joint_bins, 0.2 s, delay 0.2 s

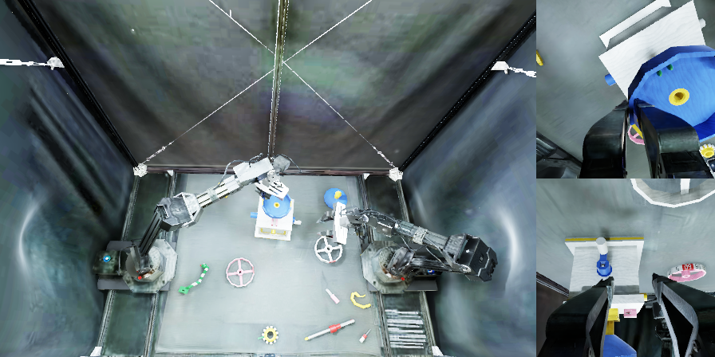R joints -37 -25 53 30 34 128, 126 -190 130, 7 56 -83, -99 10 -2, 36. L joints 27 32 -44 -1 100 -31, 217 24 219, 0 -1 -100, -55 -84 1, 3. Camera -230 48 1236, 46 -3 -89, 0 -100 3

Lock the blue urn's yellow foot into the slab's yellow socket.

128 128 128 128 128 128 148 127 128 129 129 127 129 0
